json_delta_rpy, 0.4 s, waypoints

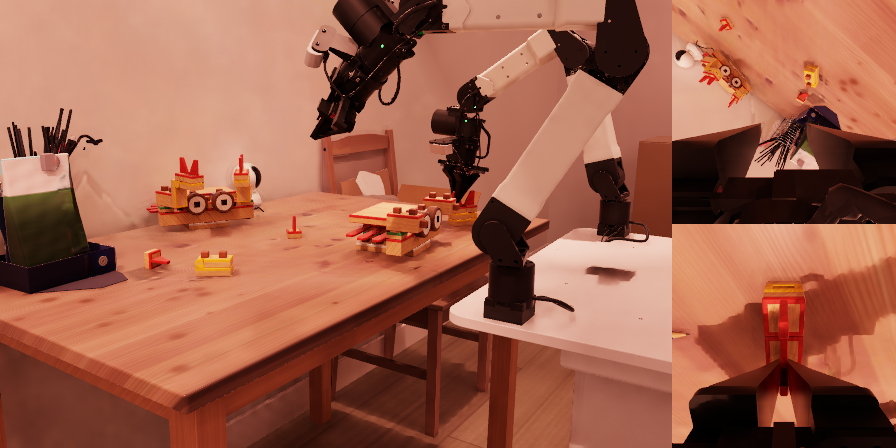R 353 -286 67, 8 15 -99, -86 51 0, 5. L 310 319 273, 76 -12 -64, -32 80 -52, 45. Camera -296 1139 334, 56 -80 -21, -82 -58 0

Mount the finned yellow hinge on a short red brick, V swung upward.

{"right": {"position": {"x": 0.1, "y": 0.2, "z": -0.8}, "rotation": {"roll": 0.0, "pitch": -0.3, "yaw": 0.0}, "grip": 0.22}, "left": {"position": {"x": -0.1, "y": 0.0, "z": 0.0}, "grip": 0.52}}
